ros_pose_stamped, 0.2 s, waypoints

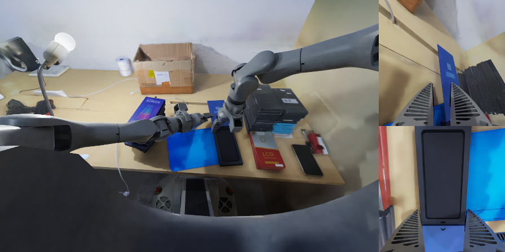R 278 -145 38, 21 1 -98, -7 100 0, 104. L 361 -74 49, 62 -65 -44, -10 -62 78, 40. Base. Head 0 47. Camera -234 26 624, 68 0 -73, 1 -100 0
right_pose: {position: {x: 0.2777, y: -0.1448, z: 0.0375}, orientation: {x: -0.036, y: 0.994, z: 0.002, w: 0.106}}
right_gripper: {position: 0.1041}
left_pose: {position: {x: 0.3608, y: -0.0738, z: 0.0486}, orientation: {x: 0.842, y: 0.102, z: 0.319, w: 0.423}}
left_gripper: {position: 0.0398}
base: {forward: 0.0000, left: 0.0000, turn_left: 0.000}
head: {pan: 0.000, tilt: 0.818}

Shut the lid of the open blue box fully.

right_pose: {position: {x: 0.2776, y: -0.1450, z: 0.0374}, orientation: {x: -0.036, y: 0.994, z: 0.002, w: 0.106}}
right_gripper: {position: 0.1000}
left_pose: {position: {x: 0.3615, y: -0.0745, z: 0.0465}, orientation: {x: 0.842, y: 0.101, z: 0.319, w: 0.423}}
left_gripper: {position: 0.0406}
base: {forward: -0.0002, left: -0.0001, turn_left: 0.000}
head: {pan: 0.000, tilt: 0.817}
